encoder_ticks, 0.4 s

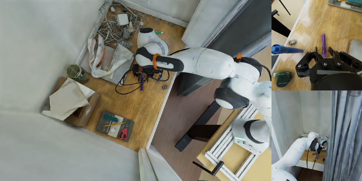R joints 6 62 0 -65 26 106 45, 658 178 21, -35 38 -86, 76 64 -2, 52. Camera 498 421 1102, 13 -14 -98, -73 -68 0
2121,2749,2043,1305,2344,3255,2557,52

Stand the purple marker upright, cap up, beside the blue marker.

2125,2754,2042,1307,2346,3275,2555,12
